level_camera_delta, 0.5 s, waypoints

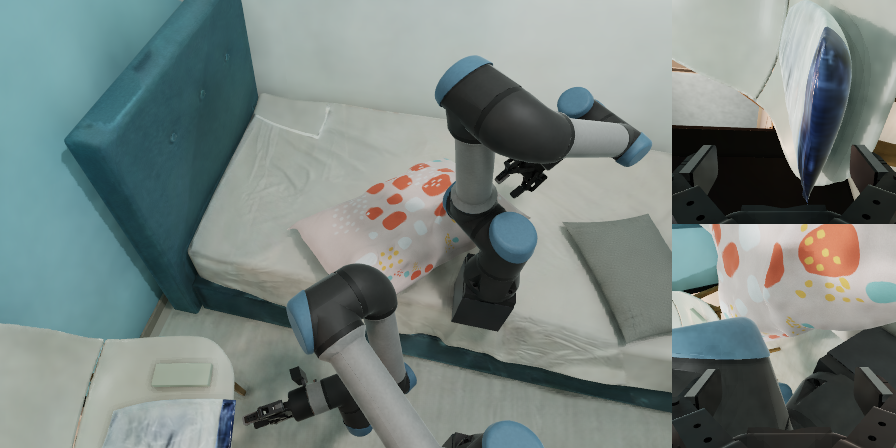R 471 936 840, -68 67 -29, 69 72 6, 85. L -213 1176 282, -94 16 -30, 13 98 14, 85. Camera 1679, 0 80 61, 100 0 0

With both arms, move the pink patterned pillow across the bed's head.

R614598535512554527501 L500500500500500500501
